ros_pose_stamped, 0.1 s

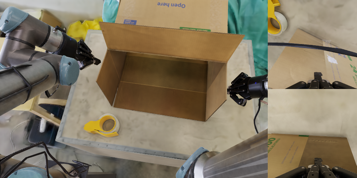R 429 -293 154, 18 53 -83, -98 10 -15, 0. L 455 221 263, 15 -53 -84, 93 36 -6, 0. Camera 86 -29 889, 39 13 -91, 14 -99 -8
right_pose: {position: {x: 0.4287, y: -0.2928, z: 0.1537}, orientation: {x: -0.658, y: 0.695, z: 0.134, w: 0.258}}
right_gripper: {position: 0.0001}
left_pose: {position: {x: 0.4550, y: 0.2210, z: 0.2627}, orientation: {x: 0.535, y: 0.796, z: -0.185, w: 0.216}}
left_gripper: {position: 0.0005}

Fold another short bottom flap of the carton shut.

right_pose: {position: {x: 0.3721, y: -0.2852, z: 0.2285}, orientation: {x: -0.669, y: 0.706, z: 0.093, w: 0.214}}
right_gripper: {position: 0.0000}
left_pose: {position: {x: 0.4019, y: 0.2229, z: 0.2508}, orientation: {x: 0.395, y: 0.889, z: -0.171, w: 0.156}}
left_gripper: {position: 0.0000}
